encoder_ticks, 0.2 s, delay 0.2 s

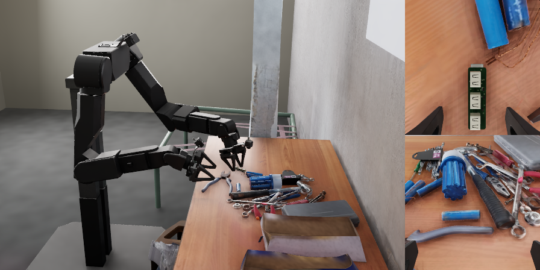R joints 5 6 0 -106 -6 0 33, 442 -221 85, 93 3 -37, 3 -100 0, 100. L joints 36 0 -39 64 23 2 -74, 526 -6 16, 29 -20 -94, -53 -85 1, 55. Camera 583 -1760 794, -11 93 -34, 99 11 0
2100,2113,2045,841,1982,2043,2424,100,2463,2048,1602,2782,2305,2073,1211,55

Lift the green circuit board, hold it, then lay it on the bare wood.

2100,2113,2045,841,1982,2043,2424,99,2467,2043,1585,2780,2312,2077,1215,53
